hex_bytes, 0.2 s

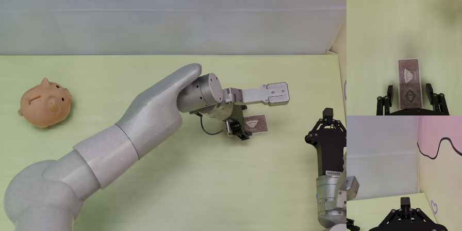R 315 824 264, 9 10 99, 100 0 -9, 0. L 171 983 299, 50 86 6, 12 0 -99, 60. Camera 1027, 0 95 30, 100 0 0

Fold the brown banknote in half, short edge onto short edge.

800800800800800800FFF7E57F68C58008008002AC
